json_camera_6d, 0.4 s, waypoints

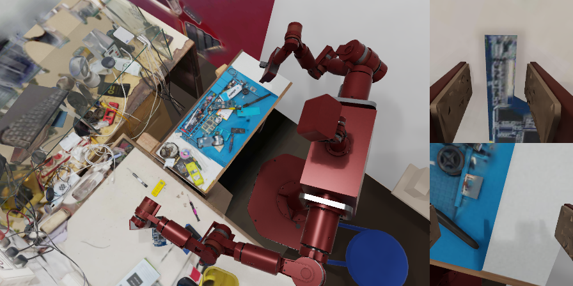R 246 -340 1494, -23 21 95, 37 -89 28, 74. L -281 370 1377, 0 29 96, 99 -10 3, 34. Camera 1438, 0 -30 -96
{"right": {"position": [0.246, -0.340, 1.494], "rotation": [-0.902, -0.414, -0.126, 0.368, -0.886, 0.281], "gripper": 0.074}, "left": {"position": [-0.281, 0.370, 1.377], "rotation": [-0.104, -0.952, 0.288, 0.995, -0.099, 0.032], "gripper": 0.034}}

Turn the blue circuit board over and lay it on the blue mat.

{"right": {"position": [0.247, -0.338, 1.494], "rotation": [-0.902, -0.414, -0.125, 0.368, -0.886, 0.281], "gripper": 0.074}, "left": {"position": [-0.281, 0.370, 1.378], "rotation": [-0.099, -0.950, 0.296, 0.995, -0.092, 0.036], "gripper": 0.000}}
